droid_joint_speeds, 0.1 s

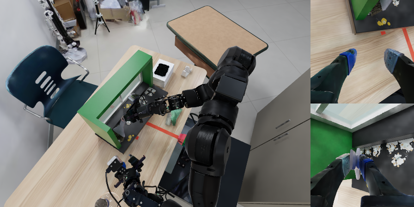R joints 15 -1 -42 75 65 -28 -6, 361 81 143, 74 44 -51, -7 -70 -71, 10. L joints 24 -56 0 90 -68 -29 26, 246 240 135, 55 -50 -67, -35 -86 37, 40. Camera 66 328 902, 22 -45 -87, -90 -44 0

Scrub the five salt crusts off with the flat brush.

[0.05, -0.16, -0.03, -0.21, -0.03, 0.04, 0.08, 1.00, 0.00, 0.00, 0.00, 0.00, 0.00, 0.00, 0.00, 0.56]
